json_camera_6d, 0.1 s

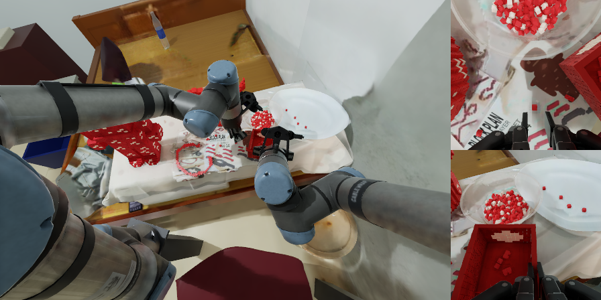R 171 -8 645, 25 -25 94, 96 16 -21, 7. L 37 -49 711, 14 46 88, 61 66 -44, 24. Camera 654, -14 -46 -88
{"right": {"position": [0.171, -0.008, 0.645], "rotation": [0.092, -0.955, -0.283, 0.965, 0.156, -0.213], "gripper": 0.007}, "left": {"position": [0.037, -0.049, 0.711], "rotation": [0.781, -0.597, 0.186, 0.609, 0.658, -0.444], "gripper": 0.024}}

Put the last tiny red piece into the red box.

{"right": {"position": [0.171, -0.008, 0.645], "rotation": [0.092, -0.955, -0.283, 0.965, 0.156, -0.212], "gripper": 0.000}, "left": {"position": [0.037, -0.047, 0.714], "rotation": [0.782, -0.593, 0.189, 0.607, 0.658, -0.446], "gripper": 0.024}}
